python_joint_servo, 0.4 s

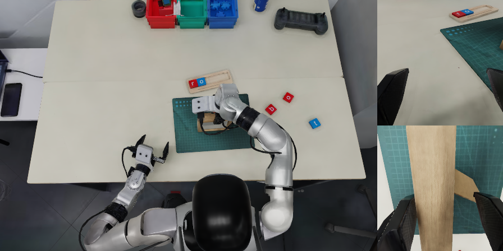R joints -106 -26 91 32 33 44 70, 347 -24 104, -1 14 -99, 100 5 0, 55. L joints 16 64 -21 -23 -48 -13 8, 271 186 58, 90 -34 -27, -35 -94 0, 82. Camera 19 59 1006, 31 1 -95, -2 -100 -2
right.servo_j([-1.849, -0.450, 1.583, 0.560, 0.574, 0.772, 1.221])
right.gripper.move(0.055)
left.servo_j([0.283, 1.124, -0.363, -0.394, -0.841, -0.233, 0.146])
left.gripper.move(0.082)

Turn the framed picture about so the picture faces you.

right.servo_j([-1.836, -0.466, 1.565, 0.523, 0.549, 0.780, 1.099])
right.gripper.move(0.056)
